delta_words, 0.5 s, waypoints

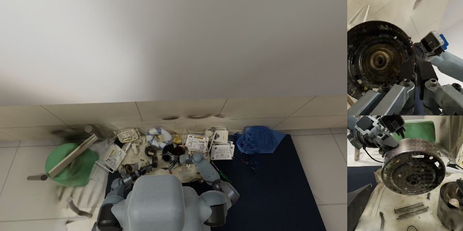R -98 1370 283, -98 18 -5, -5 0 100, 101. L -138 1335 259, 86 -6 51, 23 -84 -49, 4. Camera 1548, 1 89 45, 100 -1 0

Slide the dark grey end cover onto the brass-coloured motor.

R left 38 down 8 near 2 ccw 1 close 2 L close 4
